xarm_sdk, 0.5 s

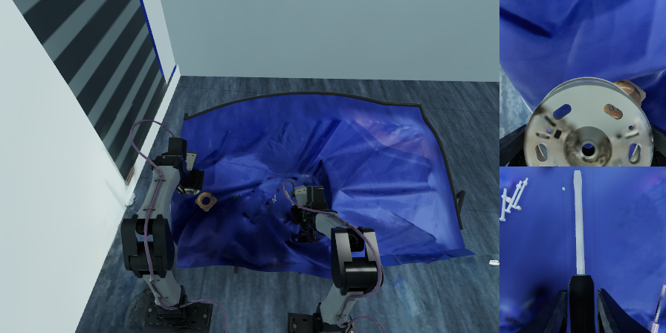R 402 -153 33, 49 22 -84, 39 -92 -1, 20. L 409 266 162, 35 0 -94, -1 -100 0, 77. Camera -80 13 1011, 57 4 -82, 10 -100 2
right.set_servo_cartesian([401.5, -152.6, 32.6, -179.5, -32.5, 22.9])
right.set_gripper_position(188)
left.set_servo_cartesian([409.4, 265.8, 161.9, -179.8, -20.4, -0.5])
left.set_gripper_position(729)

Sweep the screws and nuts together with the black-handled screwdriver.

right.set_servo_cartesian([403.0, -153.5, 24.5, -179.2, -27.6, 22.6])
right.set_gripper_position(0)
left.set_servo_cartesian([409.4, 265.7, 162.0, -179.8, -20.4, -0.6])
left.set_gripper_position(345)
